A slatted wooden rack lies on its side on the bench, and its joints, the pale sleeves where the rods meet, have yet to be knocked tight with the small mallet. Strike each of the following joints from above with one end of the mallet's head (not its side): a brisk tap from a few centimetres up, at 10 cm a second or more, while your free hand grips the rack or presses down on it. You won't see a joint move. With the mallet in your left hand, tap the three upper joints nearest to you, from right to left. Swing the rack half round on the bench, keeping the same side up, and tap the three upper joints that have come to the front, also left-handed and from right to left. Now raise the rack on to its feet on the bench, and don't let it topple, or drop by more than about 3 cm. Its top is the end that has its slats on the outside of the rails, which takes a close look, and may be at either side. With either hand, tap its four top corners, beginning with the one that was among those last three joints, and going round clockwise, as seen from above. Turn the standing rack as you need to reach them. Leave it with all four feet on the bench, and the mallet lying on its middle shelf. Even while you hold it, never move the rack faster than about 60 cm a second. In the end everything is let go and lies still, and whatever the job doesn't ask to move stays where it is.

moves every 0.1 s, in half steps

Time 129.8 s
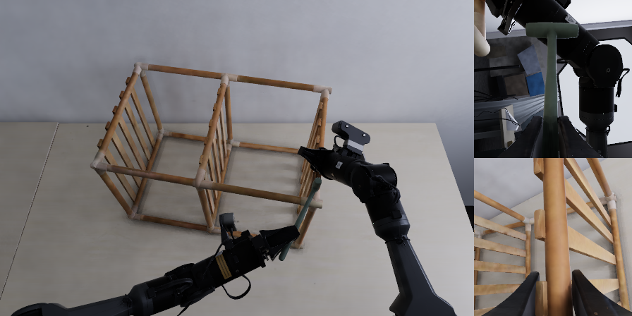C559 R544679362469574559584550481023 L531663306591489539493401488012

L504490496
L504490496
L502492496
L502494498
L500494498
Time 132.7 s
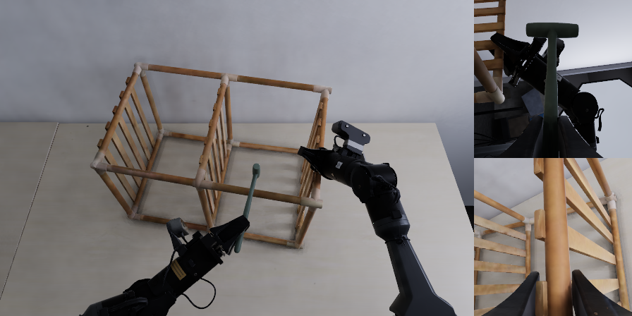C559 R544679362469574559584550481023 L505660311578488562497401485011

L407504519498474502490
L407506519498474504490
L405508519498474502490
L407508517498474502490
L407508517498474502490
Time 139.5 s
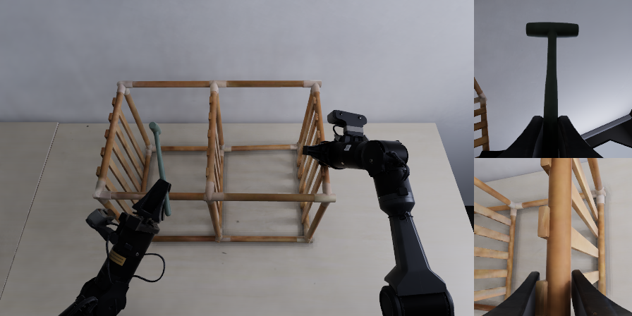C559 R547679364466582546593537504023 L472645325549467581503408461011

R498468518531448469490 L575464461513534513490
R500468524535448467490 L574464459513534513490
R503466532539448464490 L574464459509532513490
R506466540541448462490 L572466459507532513490
R507464550543448464490 L572466459501530514490
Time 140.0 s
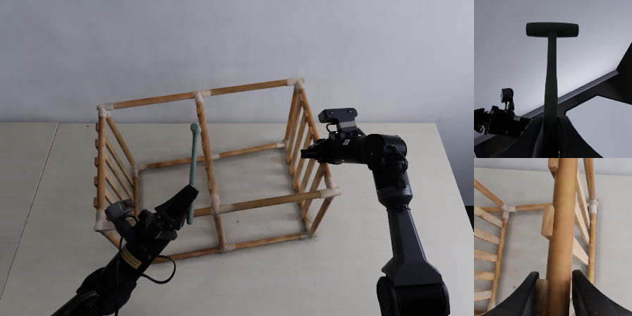C559 R545680367463581545593528526024 L486637318568467566502411454011

R512464559545448466490 L572468459497530512490
R516460569547450467490 L573468461493528513490
R521458576551450469490 L571468461489526513490
R528458580552454475490 L569470459487522515490
R531456577552458481490 L561474460487520515490
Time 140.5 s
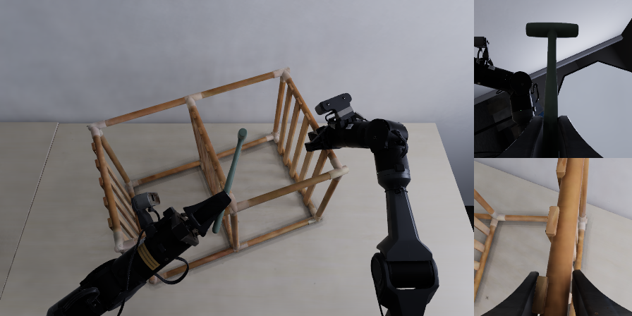C559 R547681378459578548586516548024 L499631311581477554502409458011

R530456561547466484490 L545484470489514513490
R524462540539474484490 L536488473491512511490
R521470530533482485490 L530488473493510509490
R500500500500500500490 L500500500500500500490
R500500500500500500490 L500500500500500500490
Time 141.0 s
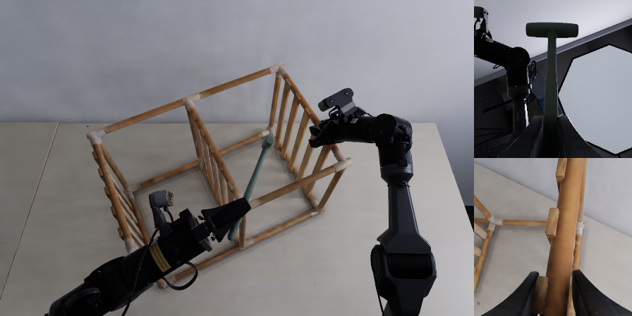C559 R548680382455574549582514555024 L506629306586487549507407463011

hold
R506498503 L499494494
R504498502 L500494496
R501502514 L500494496
R498508524 L500496496
R498506522502502500521 L500496496
R500504518504500498521 L500496496
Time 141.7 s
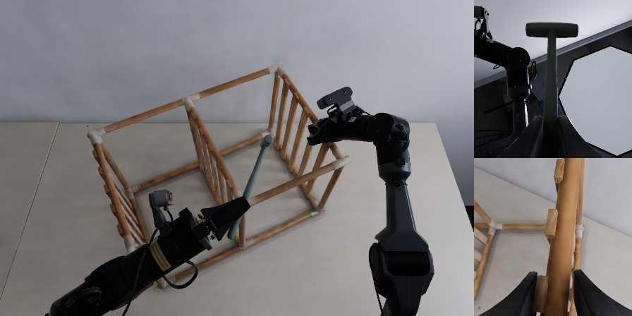C559 R547680384455574550583515553034 L506630307586487550507407463012

R501504512504498498517 L500496496
R500504502 L500496496
R502500500 L500498496
hold
hold
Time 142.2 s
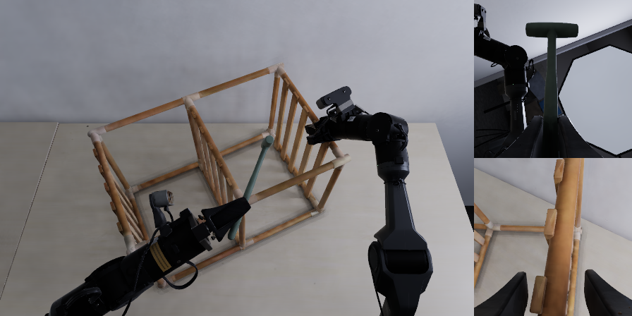C559 R548681385455574551583514554043 L506629307586487549507407463012

R513480487504500500500
R523460472506502501500
R529438465507510507500 L478496498498496502490
R529420465509518513500 L457492494495494507490
R515414470506526522500 L439490494495488509490
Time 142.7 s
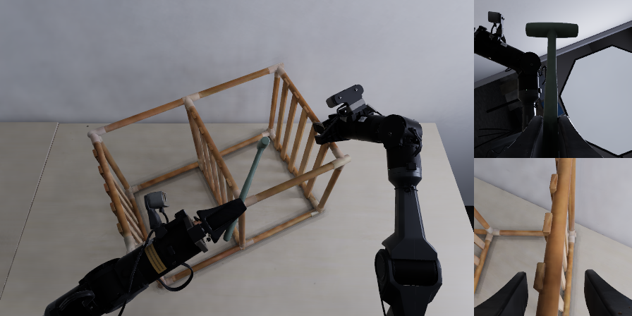C559 R551672381456570556585513551043 L503629306586489551509407464012

R506414475503532530500 L431488492497486510490
R490424475497534534500 L450492499499488506490
R479432472493534537500 L472498503498492504490
R464452461485532536500 L488502505
R451472452477530534500 L492502505
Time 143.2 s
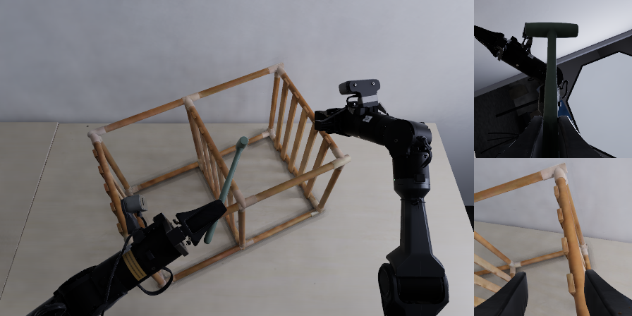C559 R547658377455562564589534530043 L496627305583492555514407466012

R445496445471526531500 L494500503
R446510441468524527500 L494500503
R448518439468522523500 L494500503
R450520436468520519500 L494500503
R452522434468520519500
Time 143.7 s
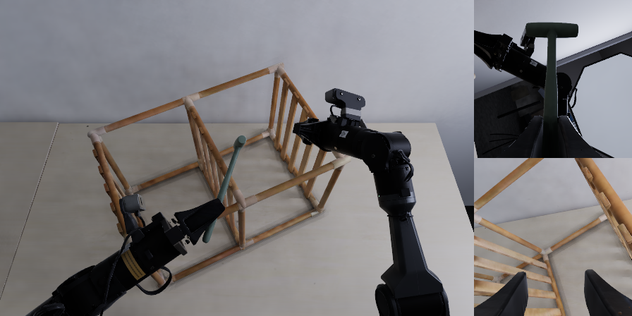C559 R535658366453567558584553507043 L496628305583493556515407466012

R453524430466520519500
R453522430466520519500
R455520428468522519500
R455516428468522521500
R455514428468522521500
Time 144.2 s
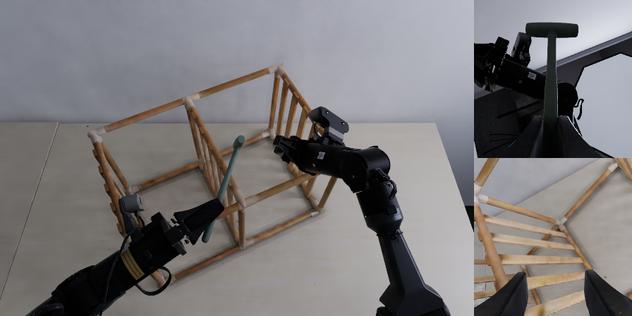C559 R523660354450571550575564484043 L496627305583493556515407466012

R455512428468524523500
R455512430468524523500
R453512430466524523500
R451512432466524525500
R450516434464526525500
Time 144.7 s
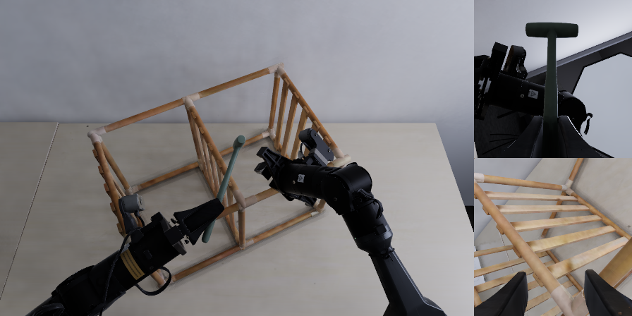C559 R512661342444571543558570460043 L496627305583493556515407466012

R448518439462526526500
R447520445462526524500
R445520449462524524500
R465514465473516515500
R467518471477516512500
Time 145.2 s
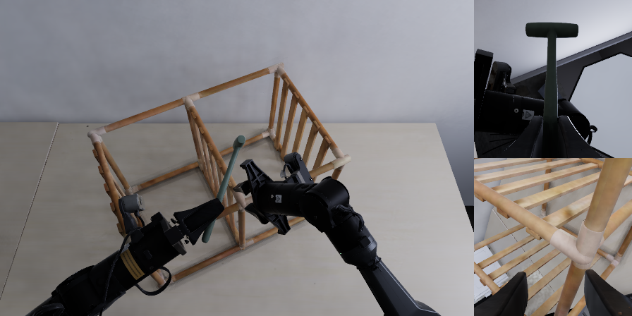C559 R501663332439571535541566437043 L496627305583493556515407466012

R468522475477514510500
R466524477475514510500
R474520484480510506500
R479524490484508503500
R481524494486506501500
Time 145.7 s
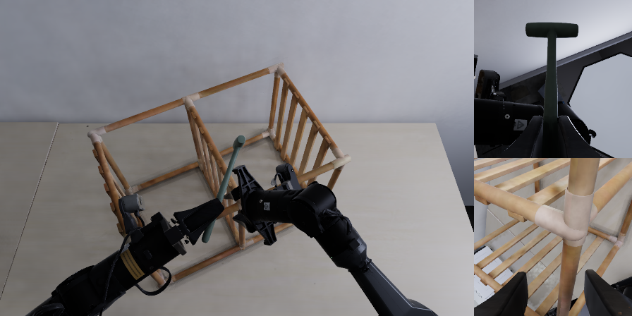C559 R496666329437571531533561428043 L496627305583493556515407466012

R481524494488504501500
R482524496488504501500
R484522496490504501500
R484522496488504501500
R483522494488504501500
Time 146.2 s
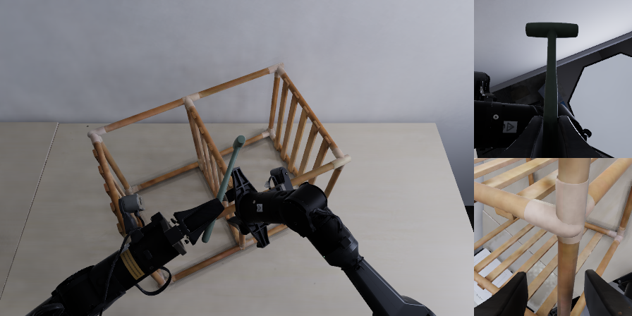C559 R493669329437572529530557424043 L496627305583493556515407466012

R486520495490504499500
R489516495492502499500
R496510496
R500506498
R500504498
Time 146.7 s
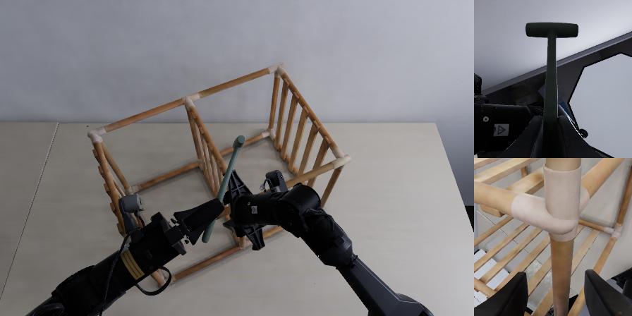C559 R491671328438573527530555422043 L496627305583493556515407466012

R500504498
hold
hold
hold
hold
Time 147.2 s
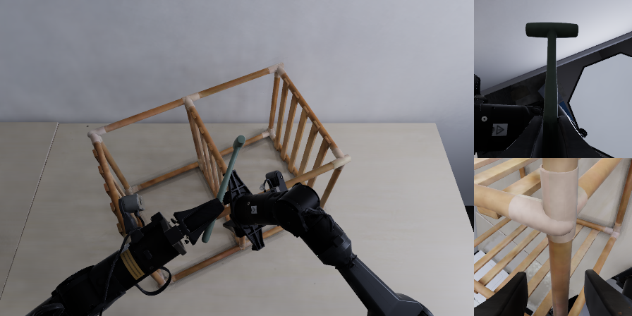C559 R491671328438574527530554421043 L496627305583493556515407466012

hold
hold
R490514503498500498500
R480528504494500497500
R473538509494500497500
